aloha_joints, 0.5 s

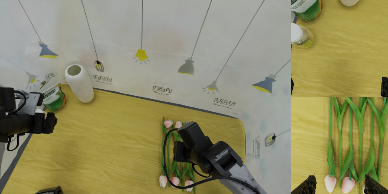R joints 38 70 65 -66 3 36, 208 -156 185, 30 17 -94, 4 -99 -17, 54. L joints 15 69 82 -76 7 12, 257 359 270, 46 0 -89, 1 -100 0, 94. Camera 25 -14 895, 50 1 -87, 7 -100 2
[0.260, 1.207, 1.433, -1.325, 0.126, 0.215, 1.00, 0.660, 1.214, 1.139, -1.146, 0.046, 0.634, 0.57]

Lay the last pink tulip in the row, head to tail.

[0.260, 1.207, 1.433, -1.325, 0.126, 0.215, 1.00, 0.644, 1.042, 1.317, -1.404, 0.160, 0.598, 0.83]
